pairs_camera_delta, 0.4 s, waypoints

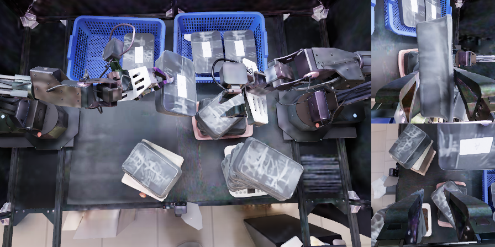R 91 -37 630, -61 31 73, -7 -94 34, 30. L -63 -109 688, 66 -25 71, 68 -20 -71, 49. Camera 952, 1 -20 -98

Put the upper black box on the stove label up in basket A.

R: position x=-3 y=-3 z=+6 rotation rx=+0.4 ry=+0.8 rz=+0.8 grip=-1 | L: position x=+7 y=+1 z=-4 rotation rx=+1.2 ry=+0.9 rz=+1.2 grip=-43
